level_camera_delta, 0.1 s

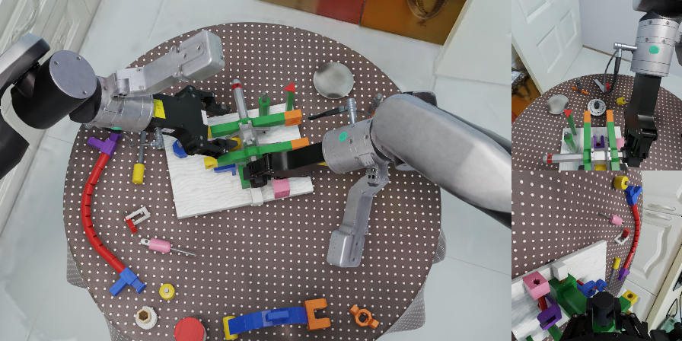R 6 950 316, -71 70 2, -69 -70 -15, 24. L -46 888 362, 69 71 13, 20 -2 -98, 44. Camera 1075, 0 95 32, 100 0 0

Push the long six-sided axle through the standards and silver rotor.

R498500507500500500476 L500500500500500500501
